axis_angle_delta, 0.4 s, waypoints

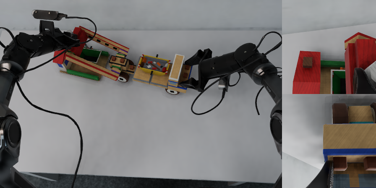R 411 -109 106, 19 68 -71, -96 27 0, 77. L 516 272 179, 67 -27 -69, -26 -96 12, 21. Camera 1 -6 849, 41 6 -91, 1 -100 -6

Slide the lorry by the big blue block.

right position: 0.0 0.0 0.0; gripper: 3.6
left position: 0.2 0.4 -0.9; rotation: 0.60 0.79 0.11 0.8; gripper: 0.0
